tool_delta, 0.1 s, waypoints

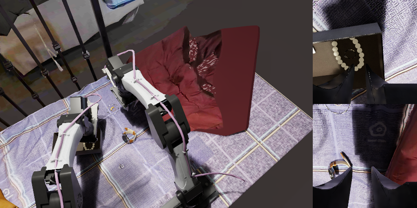R -115 842 498, -15 97 21, 80 0 60, 30. L -272 910 371, 0 95 30, 100 2 -5, 17. Camera 958, 0 86 52, 100 0 0

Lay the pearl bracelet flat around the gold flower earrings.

R498500503501499500499 L486503525499494500499
